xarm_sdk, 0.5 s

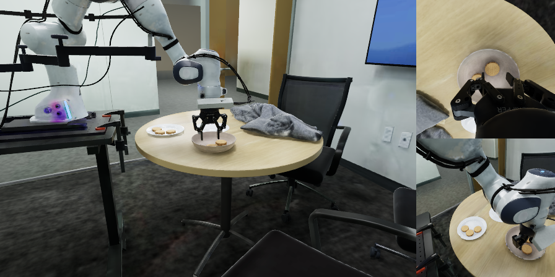R 576 -259 50, 2 -2 -100, -100 9 -2, 64. Camera 326 -1248 415, 22 91 -34, 97 -24 0
arm.set_servo_cartesian([575.6, -258.6, 50.3, -179.0, -1.1, -94.9])
arm.set_gripper_position(618)

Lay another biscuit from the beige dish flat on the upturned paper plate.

arm.set_servo_cartesian([581.5, -267.5, 39.7, -179.9, -0.2, -96.7])
arm.set_gripper_position(613)
